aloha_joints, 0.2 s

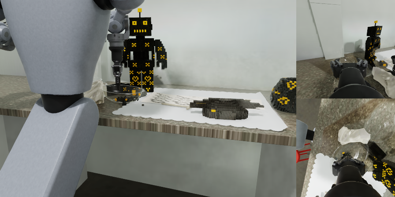R joints -113 -88 67 108 80 -29 -31, 362 -25 63, 0 -1 -100, 95 31 0, 6. L joints 100 -62 -73 -135 -40 35 22, 416 330 221, 92 -26 -29, -27 -96 -1, 90. Camera -607 -448 270, 93 27 -24, 28 -96 0
[1.747, -1.074, -1.274, -2.363, -0.694, 0.605, 0.389, 1.00, -1.964, -1.527, 1.164, 1.885, 1.395, -0.512, -0.549, 0.07]

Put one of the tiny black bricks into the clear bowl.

[1.747, -1.074, -1.274, -2.363, -0.694, 0.605, 0.389, 1.00, -2.055, -1.558, 1.195, 1.813, 1.344, -0.524, -0.554, 0.00]
